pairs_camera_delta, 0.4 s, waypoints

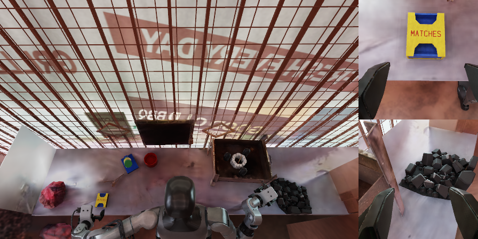R 456 365 953, 82 -13 56, 43 78 -45, 55. L -448 491 1026, 2 -16 99, 100 0 -2, 81. Camera 1191, -2 -54 -84

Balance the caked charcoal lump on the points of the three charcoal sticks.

R: position x=+81 y=+74 z=+23 rotation rx=-4.3 ry=+4.8 rz=+25.2 grip=+1 | L: position x=+0 y=+0 z=+0 rotation rx=+0.4 ry=-0.1 rz=-0.1 grip=+1
